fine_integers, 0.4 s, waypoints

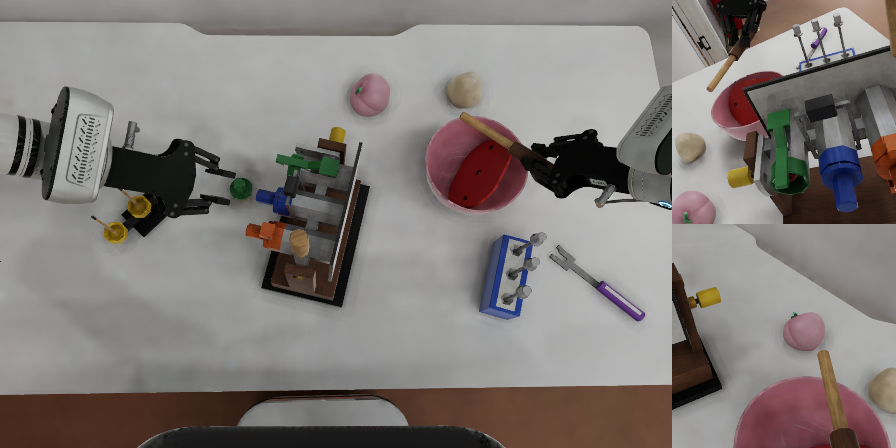R 413 -274 156, 44 50 -75, 78 -63 4, 18. L 369 127 166, 6 -77 -64, -91 22 -34, 27. Camera 149 3 782, 27 -3 -96, -1 -100 3
41317,-27436,15591,-24300,-11883,-9537,1757,36912,12717,16627,14035,-20910,10244,2685

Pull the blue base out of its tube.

30641,-18598,18357,-20408,-15296,-8358,0,36906,12722,16621,14045,-20886,10248,2780
